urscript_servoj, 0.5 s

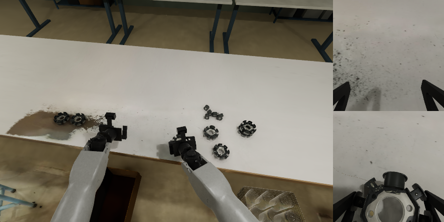R joints 2 -10 32 93 -21 -32 -22, 549 -2 64, 76 18 -62, 23 -97 0, 84. L joints -4 21 -3 -91 19 34 3, 612 322 90, 79 -8 -61, -10 -99 1, 89. Torso joints -110. Base. Head 0 53. Camera 158 58 836, 60 1 -80, 1 -100 -1
servoj([0.0284, -0.1788, 0.5569, 1.6159, -0.3739, -0.5609, -0.3846]) # right
rq_move(18) # right
servoj([-0.0661, 0.3597, -0.0538, -1.5886, 0.3268, 0.5908, 0.0541]) # left
rq_move(3) # left
set_torso([-0.110])
set_base([0.000, 0.000, 0.0000])
set_head([0.0000, 0.9168])

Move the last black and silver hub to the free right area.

servoj([0.0764, -0.2191, 0.5001, 1.6485, -0.3986, -0.5422, -0.3974]) # right
rq_move(65) # right
rq_move(0) # left
